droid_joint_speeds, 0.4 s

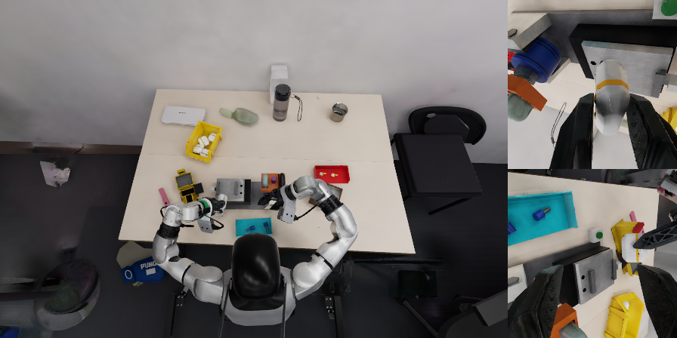R joints -93 -66 61 10 33 -52 76, 245 -39 213, -15 69 -71, 12 72 68, 56. L joints -55 66 -11 -4 19 -72 -73, 283 127 149, 39 -44 -81, 26 90 -36, 22. Camera 2 0 1058, 41 0 -91, -4 -100 -2

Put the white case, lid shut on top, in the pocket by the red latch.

[-0.14, -0.04, 0.20, 0.03, 0.02, -0.08, -0.11, 0.31, -0.27, -0.11, -0.11, 0.73, 0.44, -0.25, 0.05, 0.87]
